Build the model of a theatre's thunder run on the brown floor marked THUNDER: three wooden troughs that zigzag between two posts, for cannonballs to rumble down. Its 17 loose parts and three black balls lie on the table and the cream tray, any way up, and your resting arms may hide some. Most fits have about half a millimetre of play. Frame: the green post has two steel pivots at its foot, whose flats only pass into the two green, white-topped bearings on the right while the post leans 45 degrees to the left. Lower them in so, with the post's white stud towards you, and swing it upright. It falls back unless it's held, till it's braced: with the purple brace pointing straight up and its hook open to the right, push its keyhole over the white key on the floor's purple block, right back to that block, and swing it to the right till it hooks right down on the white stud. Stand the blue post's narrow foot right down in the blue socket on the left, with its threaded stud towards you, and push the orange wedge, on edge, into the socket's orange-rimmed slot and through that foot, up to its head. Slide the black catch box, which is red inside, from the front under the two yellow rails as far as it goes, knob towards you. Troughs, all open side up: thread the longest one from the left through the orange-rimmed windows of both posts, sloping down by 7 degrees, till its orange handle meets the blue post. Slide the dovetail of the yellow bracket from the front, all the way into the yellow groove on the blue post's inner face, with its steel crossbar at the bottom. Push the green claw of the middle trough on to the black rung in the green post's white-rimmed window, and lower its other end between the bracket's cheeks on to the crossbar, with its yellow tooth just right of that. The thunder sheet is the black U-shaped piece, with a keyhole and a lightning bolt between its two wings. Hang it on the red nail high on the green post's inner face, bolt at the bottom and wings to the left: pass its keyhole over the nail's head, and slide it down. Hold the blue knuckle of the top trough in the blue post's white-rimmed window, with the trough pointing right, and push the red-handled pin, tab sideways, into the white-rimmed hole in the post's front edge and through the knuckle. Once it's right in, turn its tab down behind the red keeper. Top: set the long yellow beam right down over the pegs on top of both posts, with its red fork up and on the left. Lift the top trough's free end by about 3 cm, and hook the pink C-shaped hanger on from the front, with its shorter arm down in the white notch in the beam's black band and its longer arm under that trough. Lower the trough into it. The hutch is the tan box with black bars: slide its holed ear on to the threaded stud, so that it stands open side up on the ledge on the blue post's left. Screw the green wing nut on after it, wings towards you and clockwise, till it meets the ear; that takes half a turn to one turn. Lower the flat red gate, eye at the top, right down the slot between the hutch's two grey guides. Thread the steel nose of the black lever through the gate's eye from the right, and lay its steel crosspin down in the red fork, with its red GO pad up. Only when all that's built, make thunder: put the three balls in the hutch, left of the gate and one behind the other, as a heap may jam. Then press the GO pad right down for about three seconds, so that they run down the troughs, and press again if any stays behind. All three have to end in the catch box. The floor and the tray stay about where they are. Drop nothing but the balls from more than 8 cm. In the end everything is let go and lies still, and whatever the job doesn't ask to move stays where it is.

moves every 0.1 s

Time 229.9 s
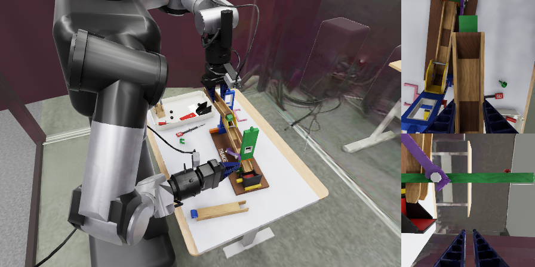C546 R534664372587509548507400506012e455609301 L518638424506598484410498457034e480563486

L528518483499508499490
L526521486500508499490
L523525490500507499490
L522528494499505499490
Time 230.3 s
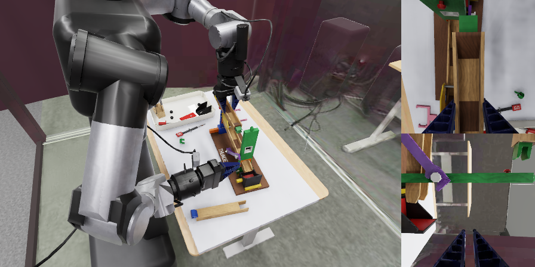C546 R534664372587509548507400506012e455609301 L528647418506598482405500469034e485568478

L519529497500503500490
L511518499
L508516501500501500490
L509517502
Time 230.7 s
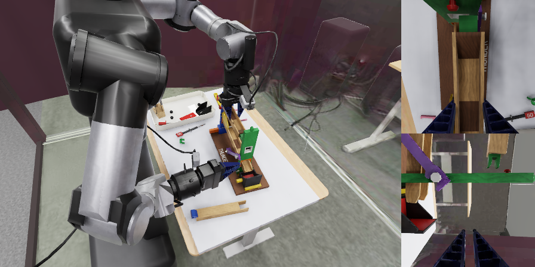C546 R534664372587509548507400506012e455609301 L533655418505598482404500471034e486572474

L507518502500501500490
L506515501
L504512501
L504510500
